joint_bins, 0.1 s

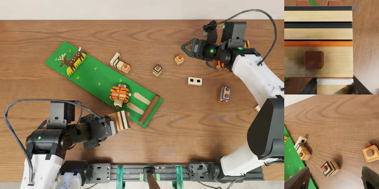R joints 1 107 75 -19 -36 13, 470 -160 171, 53 57 -62, 18 -80 -58, 60. L joints -2 48 36 -61 36 72, 155 149 152, 22 -59 -77, -97 -23 -10, 31. Camera 65 33 784, 33 -1 -95, -1 -100 0

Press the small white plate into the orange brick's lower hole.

127 131 113 155 130 113 164 125 141 127 128 114 144 0
